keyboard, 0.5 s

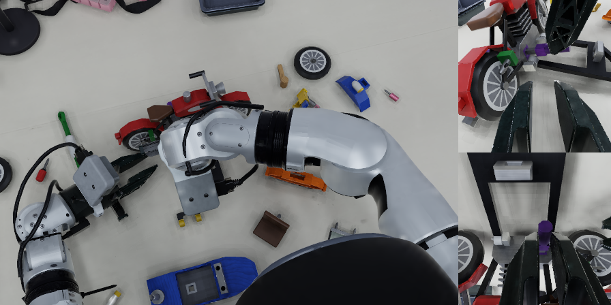R -70 638 236, -10 95 30, -95 -1 -32, 9. L -125 645 218, 77 26 59, 58 12 -81, 18. Camera 684, 0 94 34, 100 0 0

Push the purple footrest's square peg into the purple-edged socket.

R> a1 f1 w3 x9
